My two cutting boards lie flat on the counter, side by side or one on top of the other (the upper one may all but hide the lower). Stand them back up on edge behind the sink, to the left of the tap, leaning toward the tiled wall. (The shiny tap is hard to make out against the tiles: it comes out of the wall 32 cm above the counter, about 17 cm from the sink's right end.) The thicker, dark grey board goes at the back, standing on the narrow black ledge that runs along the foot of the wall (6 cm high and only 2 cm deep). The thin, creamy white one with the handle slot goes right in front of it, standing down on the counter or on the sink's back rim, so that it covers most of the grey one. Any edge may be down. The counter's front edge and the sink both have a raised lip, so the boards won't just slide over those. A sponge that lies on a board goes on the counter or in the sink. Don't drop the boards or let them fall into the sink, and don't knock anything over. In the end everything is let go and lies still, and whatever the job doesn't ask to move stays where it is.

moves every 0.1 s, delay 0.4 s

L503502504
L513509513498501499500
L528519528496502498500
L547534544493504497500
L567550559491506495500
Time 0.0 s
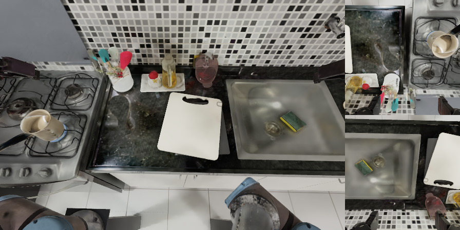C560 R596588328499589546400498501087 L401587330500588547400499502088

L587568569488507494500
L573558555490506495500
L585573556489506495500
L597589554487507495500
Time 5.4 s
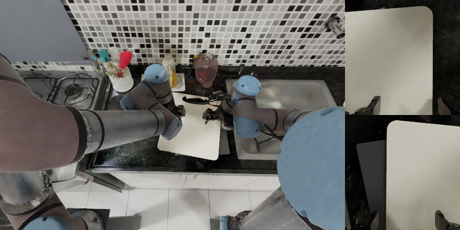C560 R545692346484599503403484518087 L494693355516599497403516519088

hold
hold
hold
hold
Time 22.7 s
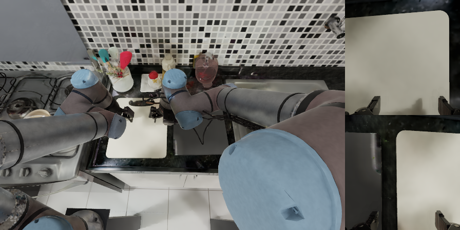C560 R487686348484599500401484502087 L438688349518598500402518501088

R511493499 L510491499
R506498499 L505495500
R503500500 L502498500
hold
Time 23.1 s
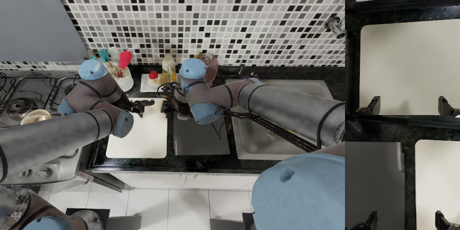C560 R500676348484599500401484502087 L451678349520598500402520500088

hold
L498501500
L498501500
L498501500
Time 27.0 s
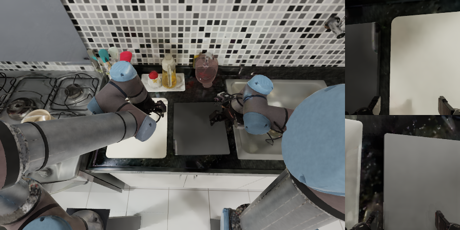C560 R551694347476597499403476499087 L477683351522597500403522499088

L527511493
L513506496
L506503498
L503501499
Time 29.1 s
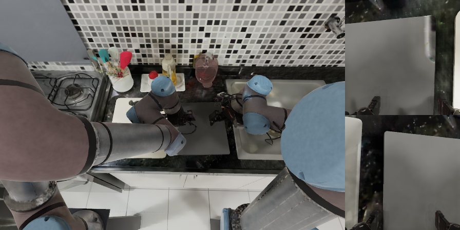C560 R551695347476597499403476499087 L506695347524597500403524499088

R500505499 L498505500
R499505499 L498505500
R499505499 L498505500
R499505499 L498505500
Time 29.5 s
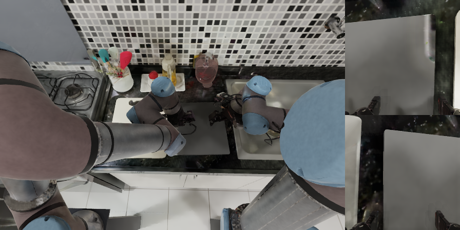C560 R551696347476597499403476499087 L506696347524597500403524499088

R499505499 L498505500
R499505499 L498505500
R499505500 L498505500
R500504500 L499505500
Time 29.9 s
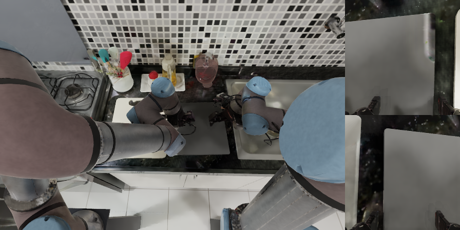C560 R551697347476597499403476499087 L506697347524597500403524499088

R500504500 L499505500
R500504500 L499505500
R500504500 L499505500
R500504500 L499505500
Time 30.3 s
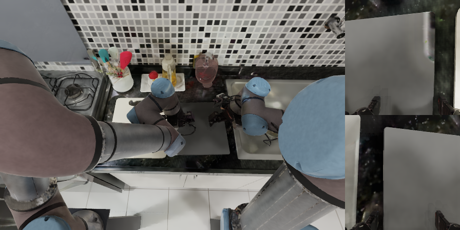C560 R551698348476597499403476499087 L506698347524597500403524499088

R500504499 L498505500
R499504499 L498505500
R499503499 L498504500
R499503499 L499503500
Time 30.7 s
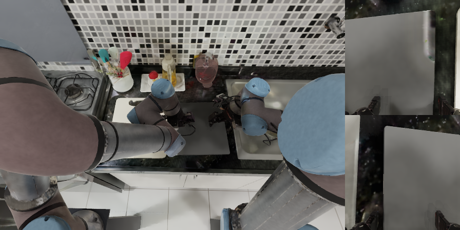C560 R551698348476597499403476499087 L506699347524597500403524499088

R499502499 L499502500
R500502499
hold
hold
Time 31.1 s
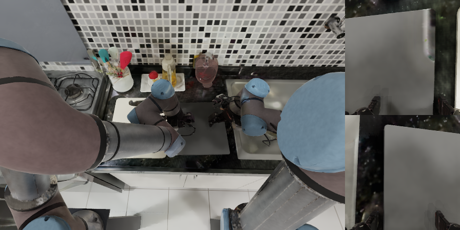C560 R551699348476597499403476499087 L505700347524597500403524499088

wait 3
R499499500 L501499500
R498499500 L502499500
R497499500 L503499500
R496499500 L504499500
R495499500 L505499500
R495499500 L506500500
R496499501 L505500500
R496499501 L505500500
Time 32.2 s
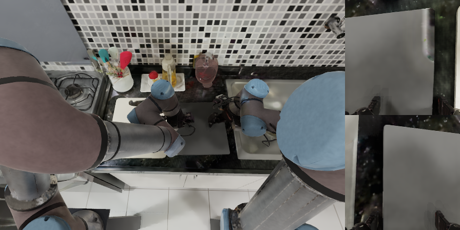C560 R551700347476597499403476499087 L505700347524597500403524499088

R496499501 L505500500
R496499501 L505500500
R496499501 L505500500
R496500501 L505500500
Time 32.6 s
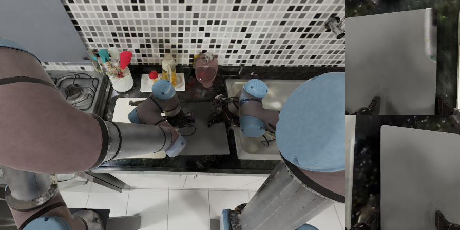C560 R550700347476597499403476499087 L506700347524597500403524498088

R496500501 L504500500
R497500501 L503499500
R498500501 L503499500
L502499500
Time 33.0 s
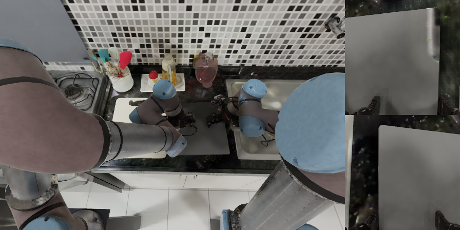C560 R549700347476597499403476499087 L507700347524597500403524498088

hold
hold
hold
R499499501 L501500500
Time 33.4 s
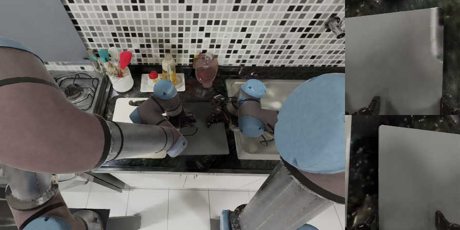C560 R548700347476597499403476499087 L508700347524597500403524498088

R498499501 L502500499
R498499500 L502500499
L502500499
L502500499
L502500499
L502500499
L502500499
L502500499
L502500499
L502500499
R498500500 L502500499
R498494500 L502494499
R498489500 L502489499
R498489500 L502489499
R498491500 L503489500
R499494500 L503492501
R499496500 L503494501
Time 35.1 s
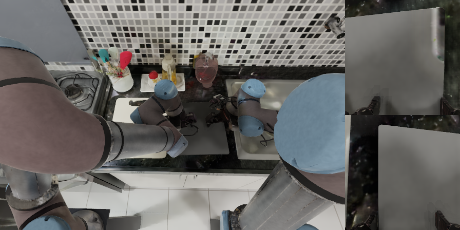C560 R548699347476597499403476499087 L508700347523597500403523498088

R499497500 L503495501
R499498500 L503496501
R499498500 L503496501
L503496501
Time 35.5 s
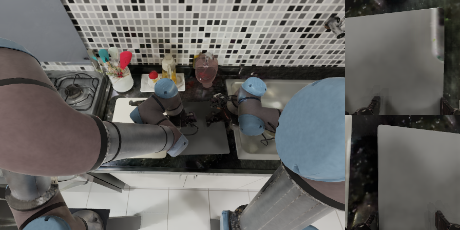C560 R548697347476597499403476499087 L508699347523597500403523498088

R504499501 L509496502
R510499502 L515496503
R516499503 L520496504500501498500
R516499503 L520498504
R518499503 L522498504
R519499503 L523498504
R521499503500501500500 L525498504
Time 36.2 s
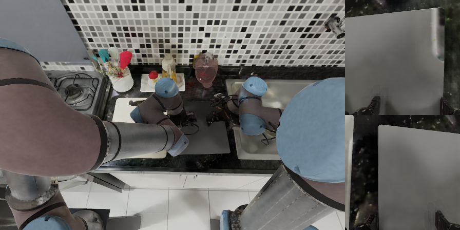C560 R549697348476597499403476499088 L509698348523597500403523498088

R518499503 L522498504
R519499503 L523498504
R519499504 L524499504500501499500
R521499504 L525499505
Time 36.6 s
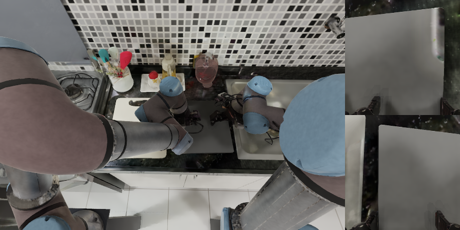C560 R553697349476597499403476499088 L513698349524597500403524499088

R518499503 L522499504
R518499503 L523498504
R519500503500501501500 L523498504
R520500503 L525498505501501499500
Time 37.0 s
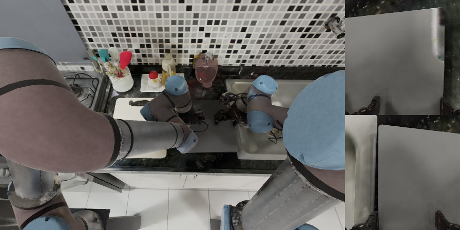C560 R558697349476597499403476500088 L518698350524597500403524499088

R518500503 L522498504
R518500503 L523498504
R518500503 L523498504
R518500503 L523499504500502499500
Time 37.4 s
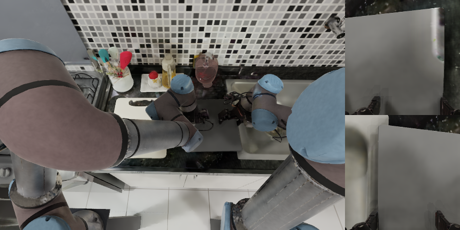C560 R563697350476597500403476500088 L523698351524597500403524499088

R518500503 L522499504
R517500502 L521499504
R516500502 L520498503
R514500502500501500500 L519498503
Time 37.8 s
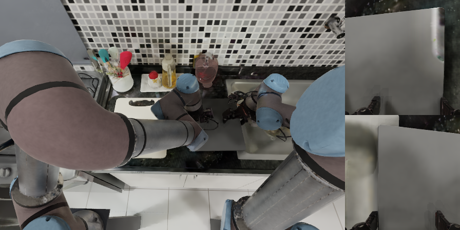C560 R568697351476597500403476501088 L528698352524597500403524500088

R513500502 L518498502
R512500501 L516498502
R511500501 L515498502
R508500500 L513498502
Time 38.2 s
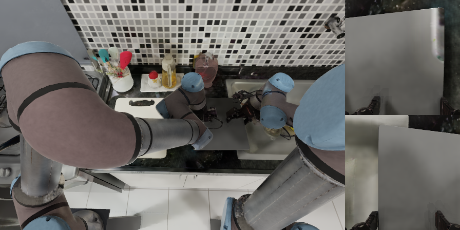C560 R572697352476597500403476501088 L532698353524597500403524501088

R507501500 L512499501
R506501500 L511499501
R506502500 L510500501
R505502501 L510500501
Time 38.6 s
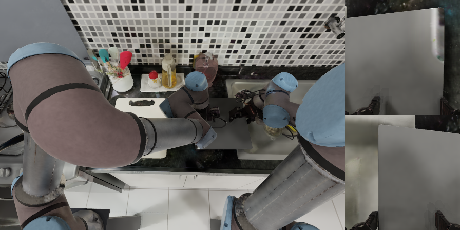C560 R576697353476597500403476501088 L535698354524597499403524501088

R505502500 L509500501
R504502500 L509500501
R504502500 L508500501
R504502500 L508500501
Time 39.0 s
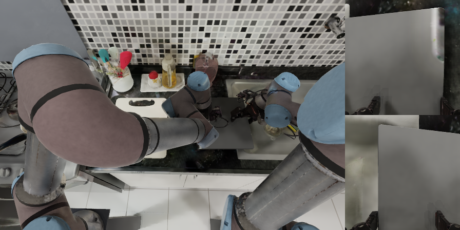C560 R577697353477597500403477502088 L537698354524597499403524501088

R503502500 L508499500
R503501500 L507499500
R503501500 L507499500
R503501500 L507499500
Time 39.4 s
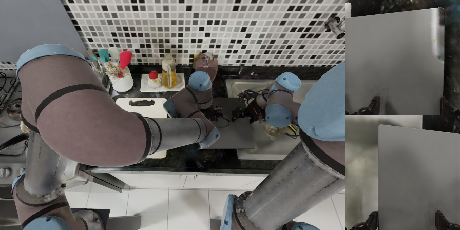C560 R579697353476597500403476502088 L539699355524597499403524501088

R503501500 L507499500
R503501500 L507500500
R503501500 L507500501
R502502500 L507500501
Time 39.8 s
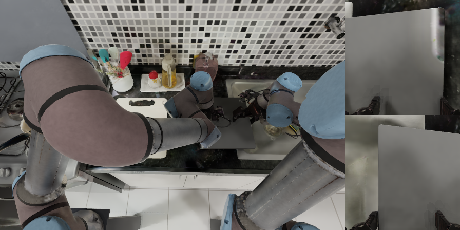C560 R580698354476597500403476502088 L540699355524597499403524501088

R502502500 L507500501
R501501499 L506499500
L505499500
L504498500
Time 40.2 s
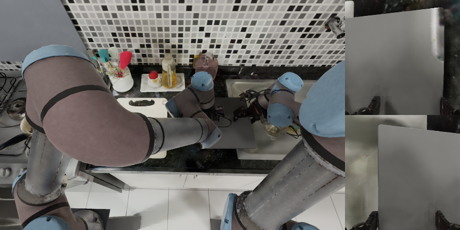C560 R581698354476597500403476502088 L541699355524597499403524501088

L504498500
L503498499
L503498499
L503498499
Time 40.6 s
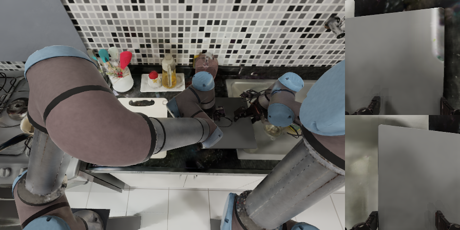C560 R582698354476597500403476502088 L541699355524597499403524501088

L503498499
R501500499 L501498499
R504500499 L498498500
R504498499500500507500 L497492500
R505495499500500514500 L496486500
R505493499500500516500 L496483500
R504492499500500519500 L493481501
R504492499500500519500 L491480501
R503492500500500520500 L490478501
R503493500500500516500 L491482501
R503493500500500516500 L487486501
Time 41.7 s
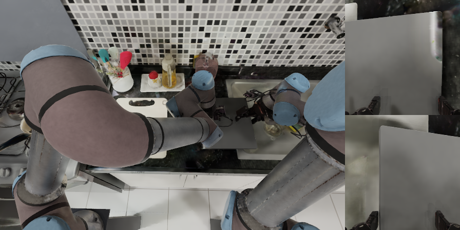C560 R582697354468595500405468501087 L541697355524597499403524502088

R503493500500500516500 L483490500
R504493499500501518500 L479492500
R503494499500501516500 L480494500
R504494499501501516500 L478495500
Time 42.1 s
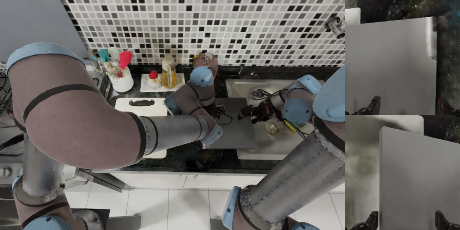C560 R583695354454589500411454501087 L540693355524597499403524502088

R504494499501500517500 L477495500
R504494500501500518500 L476495500500500501500
R504494500500500516500 L478496500
R504494500500500516500 L478496500
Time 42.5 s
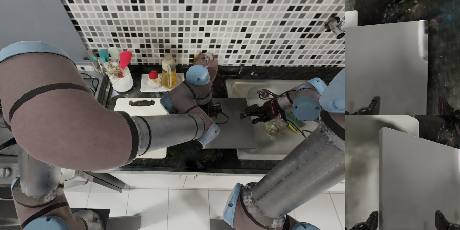C560 R584694354442582500418442501087 L536691355524597499403524502088

R505494500500500517500 L477496500
R505494499500500518500 L475496500
R505495499500500516500 L478496500
R505495499500500516500 L477496500
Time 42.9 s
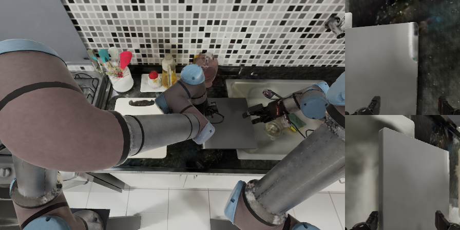C560 R584692354431573501427431501087 L531690354524597499403524502088

R506495499500501517500 L477496500
R506494500501501518500 L476495499
R506495500501501516500 L479496499
R504501500501500511500 L478496499
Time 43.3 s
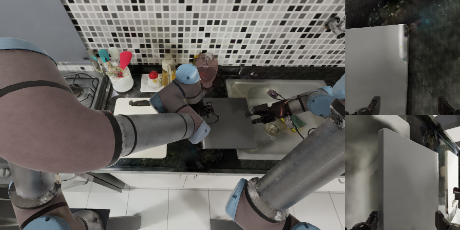C560 R585691354422562500438422501087 L526689354523597499403523502088

R502507500500500507500 L478496500
R501513499500500504500 L476495500500500501500
R500513499 L479496500
R494512499 L480495500
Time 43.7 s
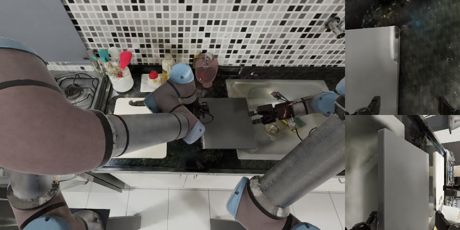C560 R586690354414551501449414501087 L521688354523597499403523502088

R489510500 L481495500
R489507500 L485495500
R484507499 L485495500
R483507499 L484494500
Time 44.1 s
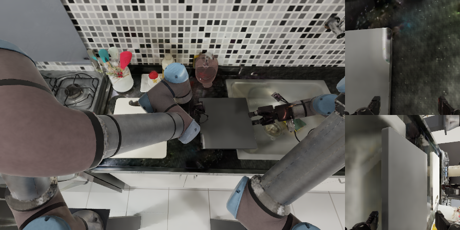C560 R587692354412547501453412501087 L516688354523597499403523502088

R480508499 L483494500
R478509499 L483494500
R482508499 L486495500
R483497499 L482487499
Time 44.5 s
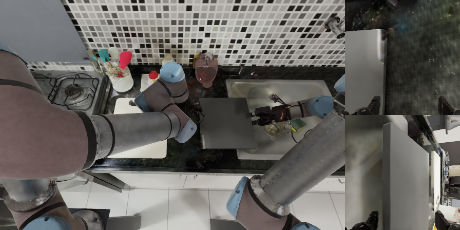C560 R584694354412547501453412501087 L512687354522597499403522502088

R485486499 L478479499
R485474499 L473471499
R486466499 L470465499
R487462499500500500460 L468462498500500501500
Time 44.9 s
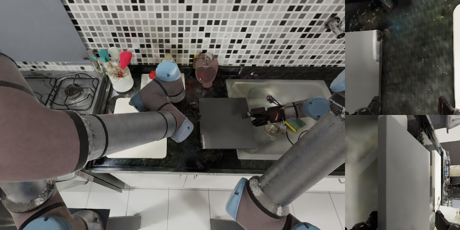C560 R579696354412547501453412501087 L509685354522598499403522502088

R488460499500500500460 L467461498
R492463499500500500460 L469463498
R494465499 L470466499
R497469499500500500460 L473470499
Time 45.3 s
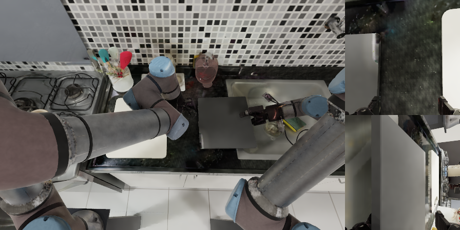C560 R576691354412547501453412501087 L504679353522598499403522502088

R498472499500500500460 L476473499
R499475500500500500460 L479476499
R499477500500500500460 L481478499
R498478500500500500466 L482479499
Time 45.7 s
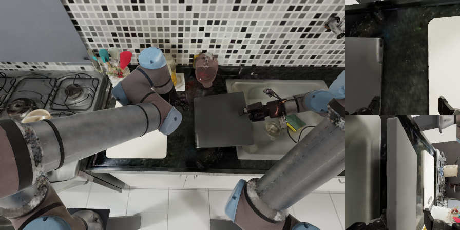C560 R574683354412547501453412501052 L497670353521598499402521502088

R497479500500500500481 L482480499
R502470501499503493484 L476470499501500501500
R507460502499506486484 L470460499
R513451504498508480484 L465450499
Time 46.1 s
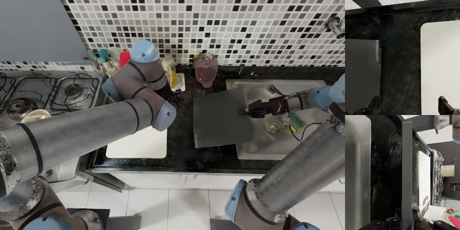C560 R573677354412547501453412501017 L492665353521598499402521502088

R516446503497510476490 L461444499
R518443504497510474490 L458441498
R519442504497511474490 L457440498500500501500
R520444504497511474490 L457442498
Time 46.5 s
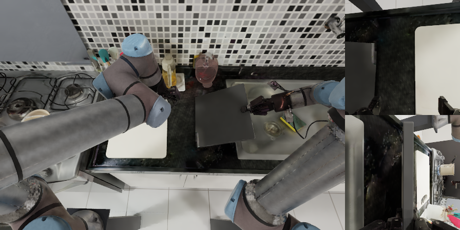C560 R574670355414551502449414502015 L487658352521598499402521502088

R521445504497511474490 L458444498
R523448505497513476490 L459446498
R525449506496515477490 L459449498
R528451507495519480490 L461451498
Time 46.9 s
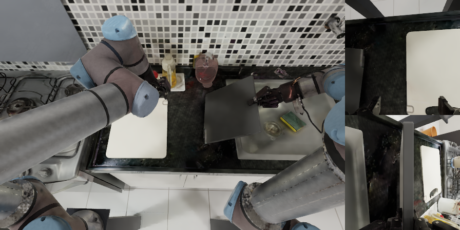C560 R578657356426567507433426509015 L477645352520598500402520502088

R530453508494523483490 L462453498500499501500
R533455508494525485490 L464455498
R534457508494527486490 L465457498
R535460508494527487490 L467460498
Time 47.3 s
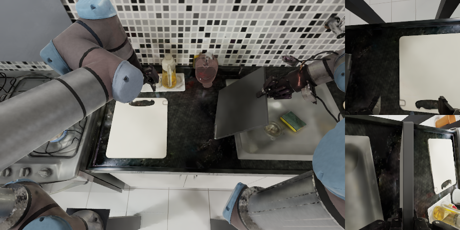C560 R583645357443581511421442519015 L468632352519598499402519502088

R535461508494527487490 L468461498
R535462508494527487490 L469463498
R535463508494527487490 L469463498
R527471506496521490490 L476472499
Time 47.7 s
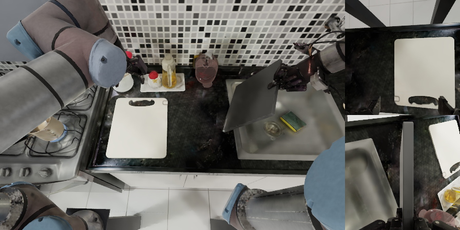C560 R590634359457589516420454538015 L459621351519598499402519502088

R518480504497514493490 L483481499
R511487502499508496490 L490489499
R506493501500504498490 L495494499
R503496500 L497496500
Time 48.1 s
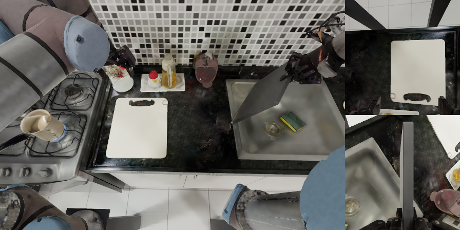C560 R598626361471594519426465557015 L452612351518598499402518501088

R502497500 L498498500
R501498500 L498498500
hold
hold
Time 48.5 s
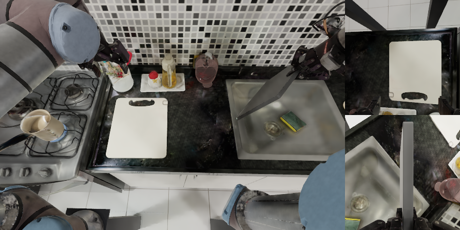C560 R601622362476595520430469564015 L449609351518598499402518501088

hold
hold
hold
R501500502499501500490
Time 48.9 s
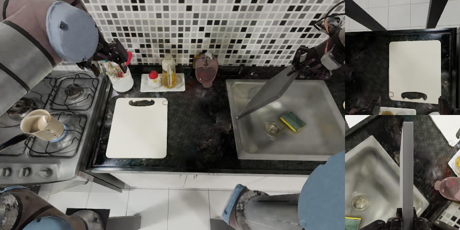C560 R602622362477595521430469565015 L449608351518598499402518501088

R503500509499504500490
R507499519498509499490
R510499532497514499490
R514499545497519498490
R516499557496525498490
R517501568497529498490
R516502577497532498490
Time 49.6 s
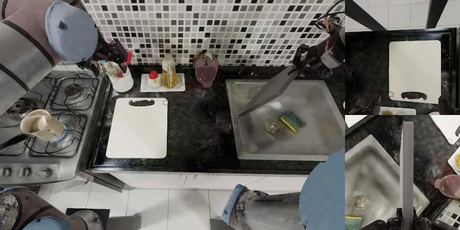C560 R603621364478595521432470567015 L449608351518598500402518501088

R515505583498535498490
R512507586499536499490
R508509586501536499490
R505511583502535500490
